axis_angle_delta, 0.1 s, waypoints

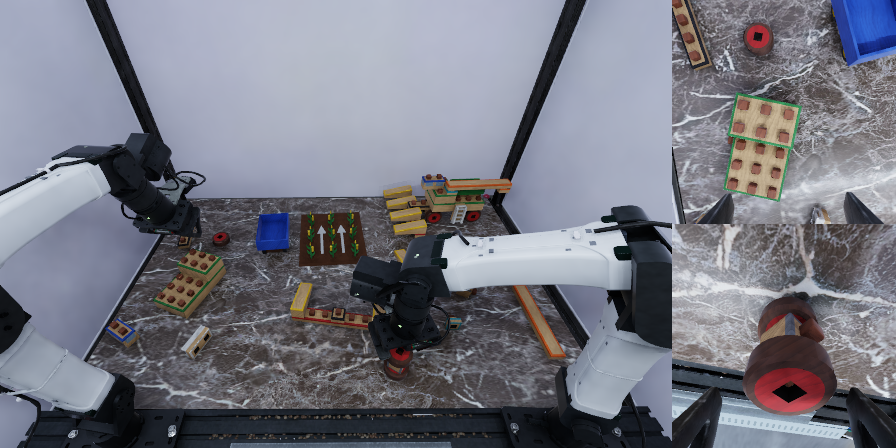R 116 -113 87, 0 1 -100, 25 -97 -1, 71. L 333 350 207, 39 -5 -92, -14 -99 0, 65. Camera -179 3 660, 76 1 -65, 0 -100 -1

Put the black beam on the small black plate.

right position: 0.8 -1.0 6.5; rotation: -0.41 0.20 -0.89 0.3; gripper: 7.2
left position: 7.8 2.5 0.4; rotation: -0.06 -0.72 0.69 4.7; gripper: 6.5
